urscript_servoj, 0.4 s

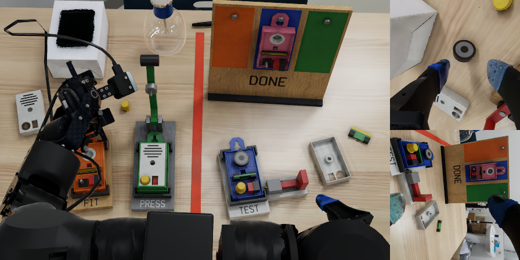R joints -78 48 10 110 -42 -35 20, 129 -192 186, 82 46 -34, 42 -10 90, 91. L joints -34 -19 30 50 17 -34 36, 406 215 54, 46 9 -88, -78 -43 -45, 42. Camera -99 -8 1012, 42 1 -91, 2 -100 0
servoj([-1.3636, 0.8313, 0.1689, 1.9207, -0.7247, -0.6037, 0.3456]) # right
rq_move(0) # right
servoj([-0.5934, -0.3341, 0.5240, 0.8654, 0.2986, -0.5908, 0.6306]) # left
rq_move(138) # left

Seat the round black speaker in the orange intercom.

servoj([-0.6192, -0.3398, 0.5485, 0.8080, 0.3272, -0.5916, 0.5644]) # left
rq_move(141) # left
